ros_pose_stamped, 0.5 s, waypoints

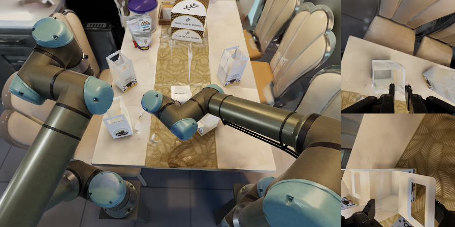R 328 -15 162, 31 -47 -83, -46 69 -56, 88. L 323 361 361, 26 8 -96, 93 26 27, 19. Camera -146 49 942, 53 3 -85, 3 -100 -2
right_pose: {position: {x: 0.3282, y: -0.0147, z: 0.1623}, orientation: {x: -0.280, y: 0.914, z: -0.281, w: 0.085}}
right_gripper: {position: 0.0876}
left_pose: {position: {x: 0.3233, y: 0.3608, z: 0.3610}, orientation: {x: 0.599, y: 0.789, z: 0.110, w: 0.081}}
left_gripper: {position: 0.0195}

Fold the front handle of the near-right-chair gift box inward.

right_pose: {position: {x: 0.3399, y: -0.0324, z: 0.1863}, orientation: {x: -0.284, y: 0.929, z: -0.226, w: 0.067}}
right_gripper: {position: 0.0873}
left_pose: {position: {x: 0.3233, y: 0.3608, z: 0.3607}, orientation: {x: 0.598, y: 0.789, z: 0.111, w: 0.081}}
left_gripper: {position: 0.0204}
